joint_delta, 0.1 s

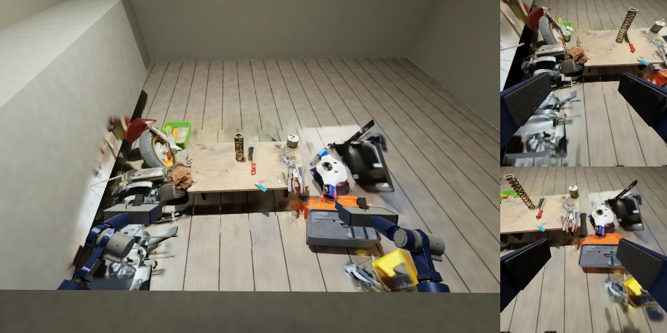R joints -102 79 102 -101 23 45 -11, 573 -393 345, 73 0 -68, -2 -100 -2, 86. L joints -78 -87 105 -103 17 45 -22, 575 383 355, 74 0 -67, 0 -100 0, 86. Torso joints 415. Base. Camera 118 -2 1083, 67 0 -74, 0 -100 0

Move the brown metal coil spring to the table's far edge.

B510501500
